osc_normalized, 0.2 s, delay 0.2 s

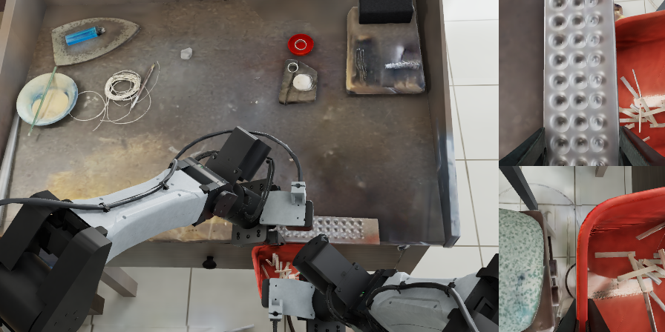R 182 -18 -41, 10 48 -87, 99 1 12, 5. L 303 15 14, 3 -49 -87, -100 3 -5, 48. Camera -1 -23 859, 44 10 -89, 4 -100 -9

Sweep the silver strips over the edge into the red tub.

[0.002, 0.001, 0.000, 0.000, 0.000, 0.000, 1.00, -0.012, -0.006, 0.012, -0.014, 0.006, -0.006, 0.92]
